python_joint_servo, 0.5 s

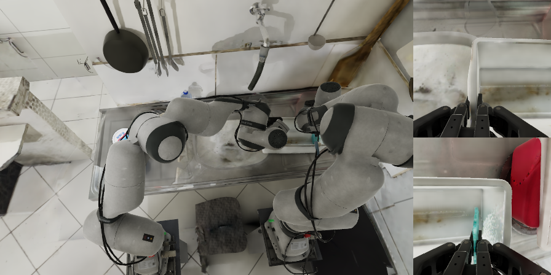R joints -13 6 -16 -145 -25 150 0, 390 -555 103, -8 -22 -97, -12 -97 23, 7. L joints -20 44 -46 -104 80 134 -106, 401 -282 100, 46 -13 -88, -13 -99 8, 14. Camera -104 36 1135, 47 -3 -88, -11 -99 -2
right.servo_j([-0.230, 0.098, -0.275, -2.535, -0.440, 2.615, 0.002])
right.gripper.move(0.007)
left.servo_j([-0.342, 0.776, -0.802, -1.822, 1.392, 2.338, -1.849])
left.gripper.move(0.014)

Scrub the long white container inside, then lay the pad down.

right.servo_j([-0.226, 0.077, -0.297, -2.537, -0.485, 2.597, 0.031])
right.gripper.move(0.000)
left.servo_j([-0.341, 0.776, -0.805, -1.828, 1.385, 2.336, -1.841])
left.gripper.move(0.000)
